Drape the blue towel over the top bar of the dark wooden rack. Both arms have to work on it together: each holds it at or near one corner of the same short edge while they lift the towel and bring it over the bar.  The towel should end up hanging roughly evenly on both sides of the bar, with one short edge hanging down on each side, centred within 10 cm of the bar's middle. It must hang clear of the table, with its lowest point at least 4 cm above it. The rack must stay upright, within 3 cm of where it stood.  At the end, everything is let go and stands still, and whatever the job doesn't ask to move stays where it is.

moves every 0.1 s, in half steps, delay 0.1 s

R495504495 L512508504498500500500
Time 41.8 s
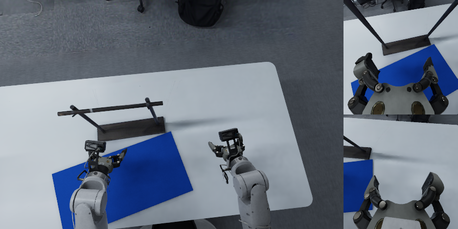C571 R551744308478559578597503525121e576739187 L435737298507556583600498493121e437735173

R489508491498496500500 L523514507494498499500
R475518478496490497488 L557532514488498498488
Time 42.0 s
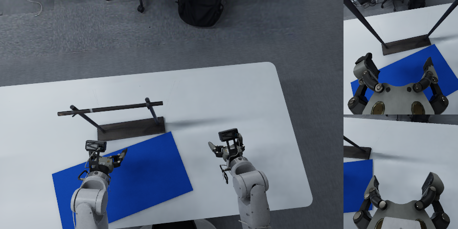C571 R551745307478559578597503525121e576739187 L436738298506557582600498494121e438735174

R468526470496488497487 L580544521484498498488
R459536460494486497480 L606556524478498497480
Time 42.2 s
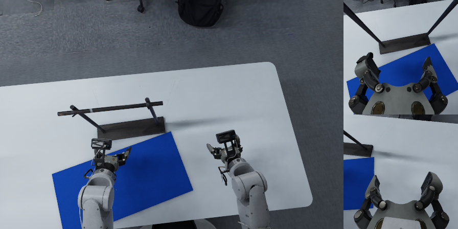C571 R548746305476560576596502529114e577738185 L442741299504561579600498496114e440735177

R455540456493484495486 L615560527476496497486
R452540453493482495480 L623560528476496497479
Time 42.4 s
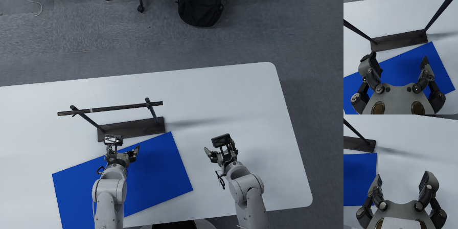C571 R544750301473562574594502533102e577738182 L451748302503567574600497499102e445735181

R452540451495480495486 L624560526476496497486
R450544447495480495478 L624560524476496499478
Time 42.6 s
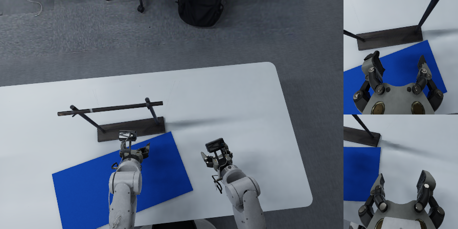C571 R539754297469564570592501539090e578737179 L463755304502573568600496502089e452734187

R451548445493480495485 L622560524474496499485
R446552438491478495477 L622560526470494498477e543468590
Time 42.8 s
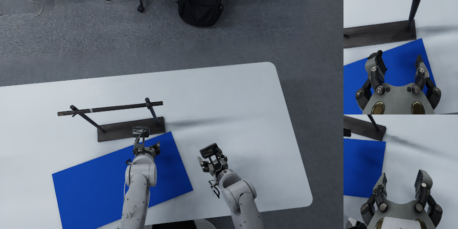C571 R534758291465566567589501546076e579736176 L475761307501579561600496505077e458733194

R442556434491476495484 L617560530468490500484e537454604
R441560430491474495488 L592552536466490502488
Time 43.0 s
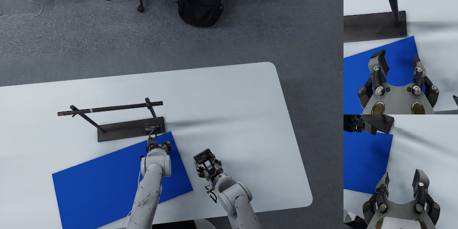C571 R529763286461568562585500552063e580735174 L487768309499586551599495510063e463729203

R441562428491474495500 L572546538462490501495
R454554439491480495500 L536530531466490500500
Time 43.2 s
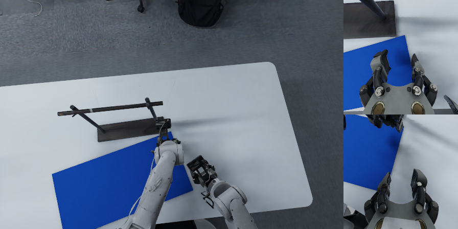C571 R523768279457570557580500560056e581735172 L496774312497592539599497514056e467722214

R464544451493484495500 L517518522472492498500e500422593
R478526471496490497500 L504510517482494498500e487442567
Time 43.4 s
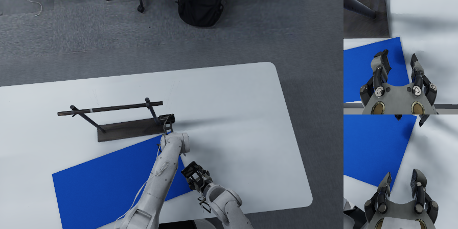C571 R518773273455573552576501565055e582734170 L500778314497596528598498518055e470714223

R486518480498494500500 L490504517490498503500
R495508491 L495500507
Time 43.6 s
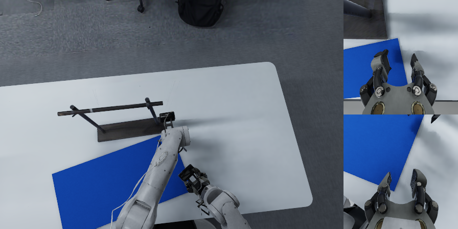C571 R516775271454573550574501567055e582734170 L499779316497597522598498519055e469709230

R499506494
R500502498
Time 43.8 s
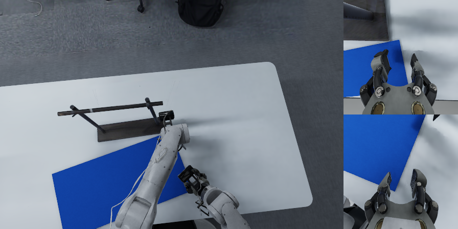C571 R516776270453573549574501568055e582733169 L499779316497598521598499520055e469707231

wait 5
R500508498 L500506500
R501512496498500498500 L498510498
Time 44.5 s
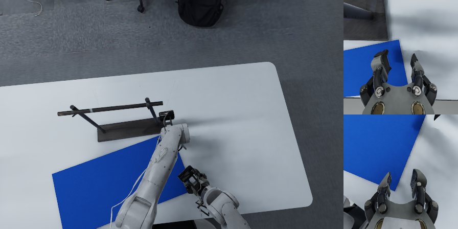C571 R516776270453573549573501568055e583733169 L499779316497598521598499520055e469707231

R501514496 L498512498
R501512496 L500514498
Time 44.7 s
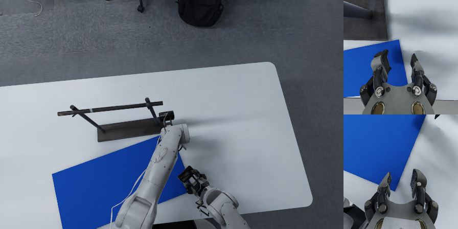C571 R516778270454574549573501568055e583733169 L499780316497598521598499520055e469707231

R500508500 L500510498
R500510500 L500510498e485498508
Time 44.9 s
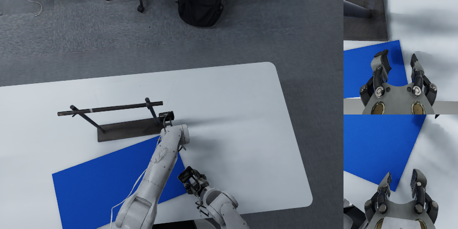C571 R516779269454574548573501568055e583733169 L499781316497598521598499520055e469707231

R500512500 L500512500e485496510
R500508500 L487510504503502506500
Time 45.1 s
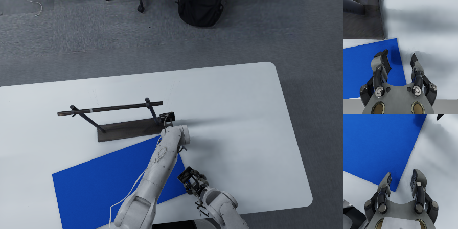C571 R516780269454574548573501568055e583733169 L500782315498598520598498520055e468707232

R500508500 L496508503
R502508502 L498508502
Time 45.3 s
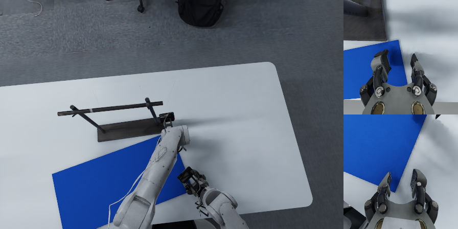C571 R516781269454574548573501568055e583733169 L499783316496598521598499520055e467707232

R502508500 L500508500
R502508502 L500508502
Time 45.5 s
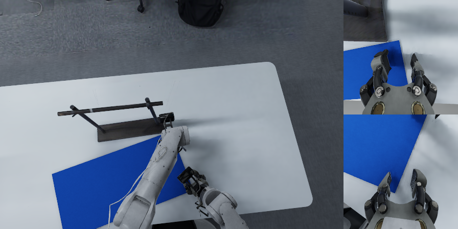C571 R516782269454574548573501568055e583733169 L499784316496598521598500520055e468706232

R502508502 L500508500e491494509
R502508502 L500510500e491494509
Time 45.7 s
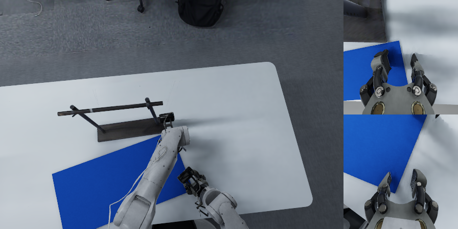C571 R516782269454574548573501568055e583733169 L500784316497598521598499520055e468706233

R500500500 L500500500500500500500
R500500500 L500500500
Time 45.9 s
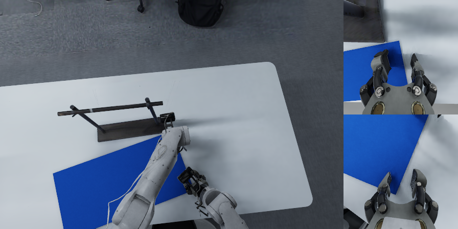C571 R516783269454574548573501568055e583733169 L500784316497598521598499520055e467706233

hold
hold
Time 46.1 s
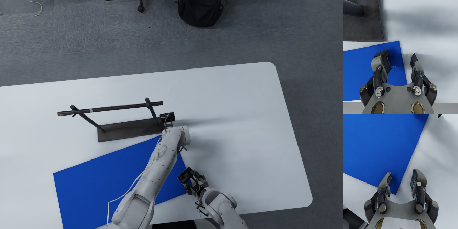C571 R516783269454574548573501568055e583733169 L500784316497598521598498520055e467706233

R500500500500500500460 L498502500500502502460
R500500500500500500460 L498502500500502502460
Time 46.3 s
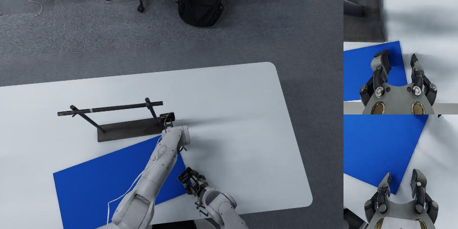C571 R516783269454574548573501568049e583733169 L500784316497598521598498520049e467705234

R500498500500500500460 L500502498500500500460
R500500500500500500477 L498504498500500500476
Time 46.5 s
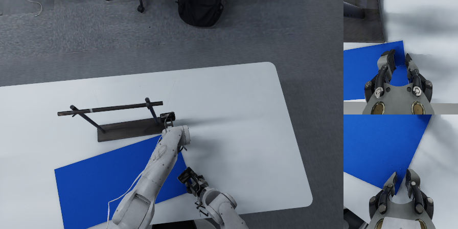C571 R516783269454574549573501568019e583733169 L500784316497598521598499520018e467705234

R500500500500500500486 L498504500500500500490
R500500500500500500486 L498502500500500500490
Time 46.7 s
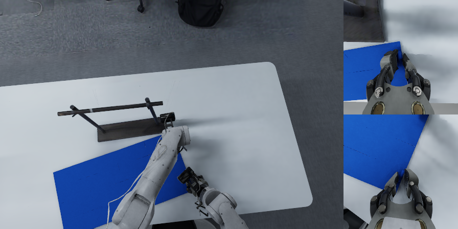C571 R516783269454574549573501568014e583733169 L500784316497598521598498520011e467705234

R500500500500500500486 L498500500500500500490
hold
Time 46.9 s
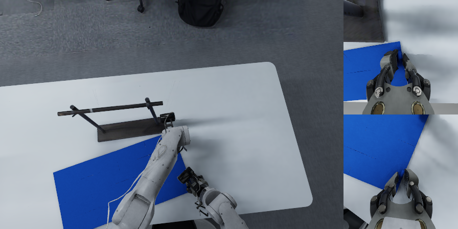C571 R516783269454574549573501568014e583733169 L500784316498598521598498520011e467705234

hold
hold
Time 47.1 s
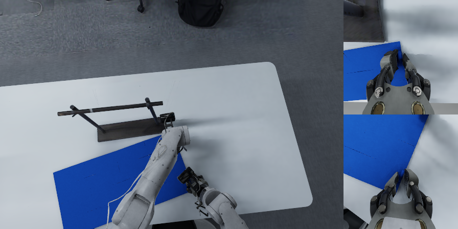C571 R516783269454574549573501568014e583733169 L500784316498598521598498520011e467706233

R510496501502502500490 L506498501504502499490
R520492503504506501490 L514494502506504497490
R546482504503506494490 L534486502506498489490
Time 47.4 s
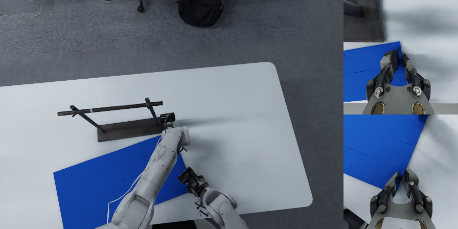C571 R517782269454574550574501567014e583733168 L501784316498597523598497519011e466707233

R566476507501504490490 L548480506505490478490
R593462516502502484490 L569470511506484467490
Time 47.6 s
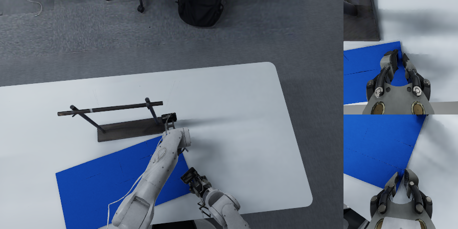C571 R521780269456574551575499566014e585732167 L504783316503597524598492520011e467708232

R609454518500502482490 L583462513507480461490
R621440532502502482490 L590448522512476455490
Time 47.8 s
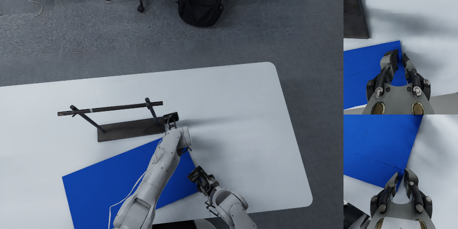C571 R530776271460576551575495566013e589730167 L512780317513596527594480526011e468709230

R624432541504502482490 L591438528514472451490e515516478
R579456529506502487490e532490514 L552460519508482471491e499510492
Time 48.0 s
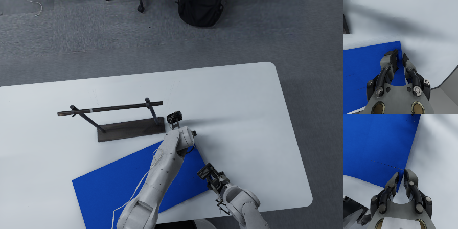C571 R542771273464578551575491566012e594729168 L521775319526591532587463533010e470710228

R571448540508502489490 L539454525509482475491
R545464526505500495490e518498518 L521464523508486483492e503506492
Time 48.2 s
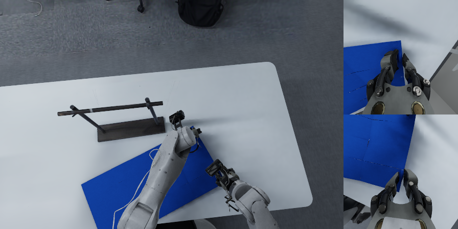C571 R549766276468579552575487565011e597728170 L527771321533587537580454538009e471711227

R528480520505502495490e509498509 L511480511505494493492e494504501
R502498502500500500491e500500502 L497498504e485502506
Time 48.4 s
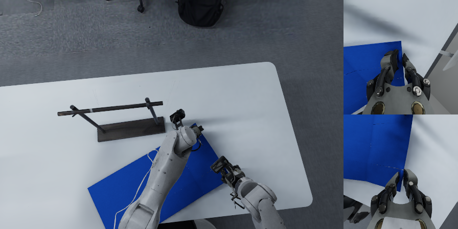C571 R554763279469578554575485565010e599728172 L529768323536584540576448540009e471712226

R543464528505500495491 L523464523508486483492
R543464528505502495491e519496523 L523462523509486481492e507502493
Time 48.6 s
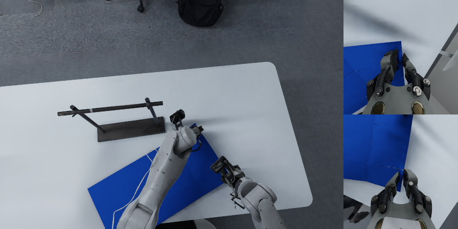C571 R554762280469578554574485565010e599728173 L530767323537583542574446541009e470712226

R528480518505502495491e510498513 L513478510503494490492e498500502
R534456533504498497492 L515458524508486485492
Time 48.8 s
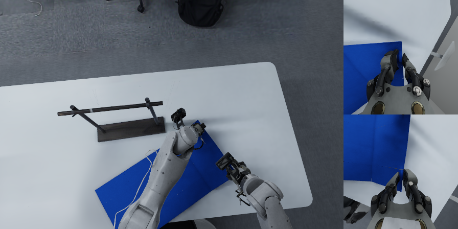C571 R559758282471578555574482564009e601727175 L533763325541579545569441542009e471712226

R534456533504500497492e520496533 L515456526510488485492e504500497
R525476523505502495492e514496518 L508472513505496493492e494500503
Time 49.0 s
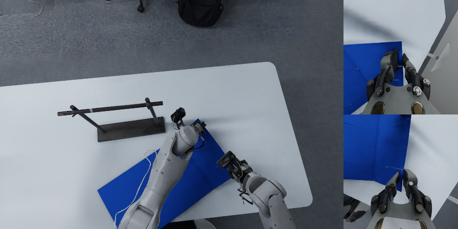C571 R561755285471578556574481565009e602727177 L534760327542576549564437543009e471712225

R502498502e504498503 L498498502e487500506
R532458532507498495492 L517456524510486485492
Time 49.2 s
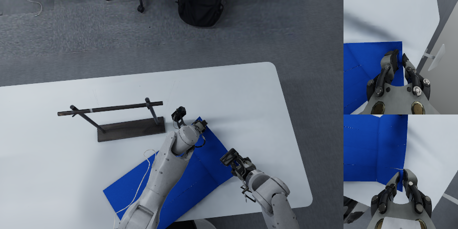C571 R563753286472578557574480564009e604727179 L535758328543575550562435543009e471712225

R532458532506498497492e522492531 L515456524510486485492e507500495
R525476522504502497492e514494516 L509474511505494491492e494500503
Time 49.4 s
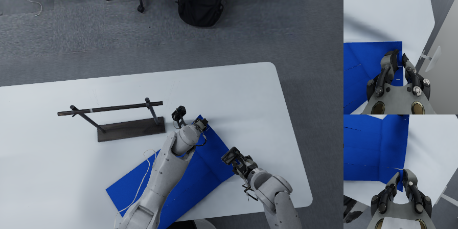C571 R565750288472577557573478565009e605726181 L536755330544571555557431544008e471712225

R526450534509498495492 L509450523510488487492
R524450533509498495492e524488533 L509448523510488487492e504498499
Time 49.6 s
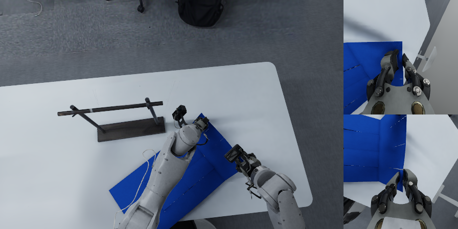C571 R567747290472576558572477565009e607726183 L537752332545569557554428544008e471713225

R519472523506502497492e518490518 L509468509505496493492e495498505
R524450533506498497492 L509450521510490487492
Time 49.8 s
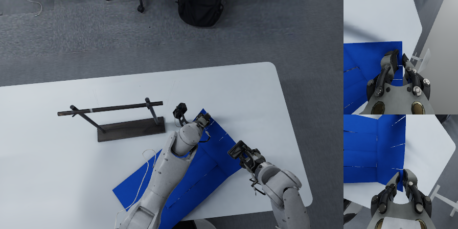C571 R569743293473575560571473565008e609724186 L538747334546565561549424543008e472712225

R522452533506496497492e526482534 L509448521510488487492e506496501
R519470523507500495492e516488516 L509470509505496493492e495498505
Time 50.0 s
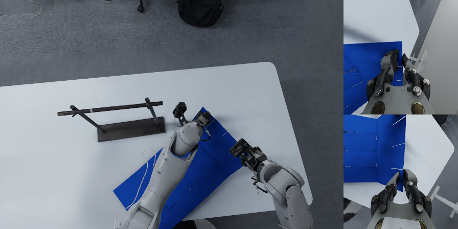C571 R571739296473575561570472565008e611723189 L539743336546561565544421542008e471712225

R522446531511492493492 L508446517511490489492
R518446531511492493492e527476528 L508444517511490489492e504498501
